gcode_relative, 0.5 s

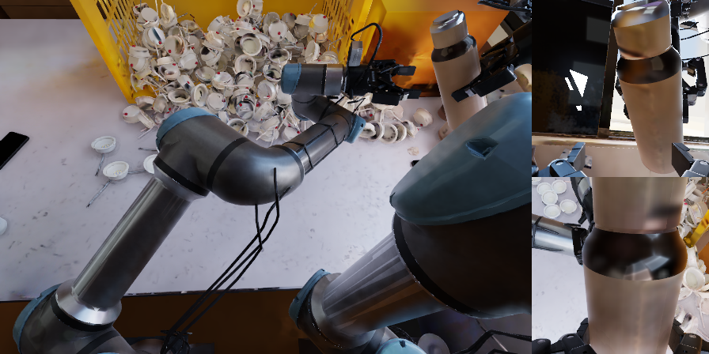R 522 -455 356, 18 37 -91, 82 -56 -7, 77. L 577 -397 322, -21 -97 13, -97 23 10, 88. Camera 77 -6 759, 50 -4 -87, -4 -100 3

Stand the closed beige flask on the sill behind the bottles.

T1 G91 G1 X-54.4 Y-21.8 Z-11.4 A-12.7 B-5.3 C-24.1 S37.6
T2 G91 G1 X0.0 Y0.0 Z0.0 A0.0 B0.0 C0.0 S87.6
